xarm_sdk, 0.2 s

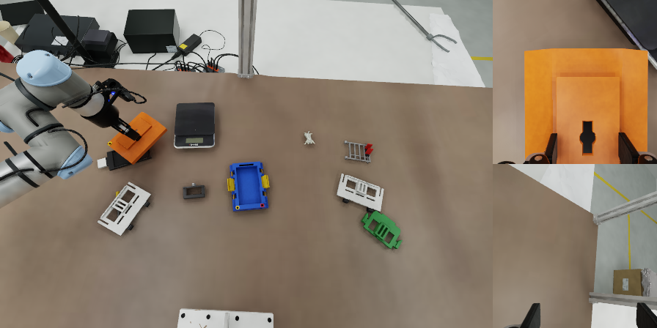R 687 -882 286, 41 -59 -70, 9 -73 67, 88. L 626 357 87, 12 -13 -98, -56 -83 4, 58. Camera 255 -28 725, 40 -1 -92, 4 -100 3
right.set_servo_cartesian([686.6, -882.3, 286.3, 136.0, -14.5, 20.7])
right.set_gripper_position(850)
left.set_servo_cartesian([626.4, 357.3, 87.1, 177.5, -9.7, -33.5])
left.set_gripper_position(566)

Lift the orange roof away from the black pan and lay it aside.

left.set_servo_cartesian([555.0, 270.7, 117.7, 178.5, -13.2, -37.3])
left.set_gripper_position(174)
